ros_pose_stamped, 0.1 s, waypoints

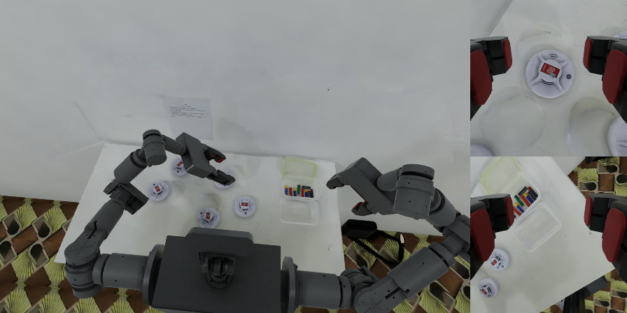R 346 -423 286, 30 0 -95, -65 -73 -21, 106. L 521 47 98, 22 -53 -82, -92 -39 0, 106. Camera -135 -40 1271, 53 4 -85, 9 -100 1
right_pose: {position: {x: 0.3458, y: -0.4225, z: 0.2856}, orientation: {x: -0.919, y: 0.365, z: -0.139, w: 0.057}}
right_gripper: {position: 0.1060}
left_pose: {position: {x: 0.5213, y: 0.0466, z: 0.0985}, orientation: {x: 0.795, y: -0.525, z: 0.252, w: 0.169}}
left_gripper: {position: 0.1060}

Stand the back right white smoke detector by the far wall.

right_pose: {position: {x: 0.3458, y: -0.4225, z: 0.2862}, orientation: {x: -0.918, y: 0.366, z: -0.139, w: 0.056}}
left_pose: {position: {x: 0.5167, y: 0.0469, z: 0.0831}, orientation: {x: 0.793, y: -0.527, z: 0.253, w: 0.169}}
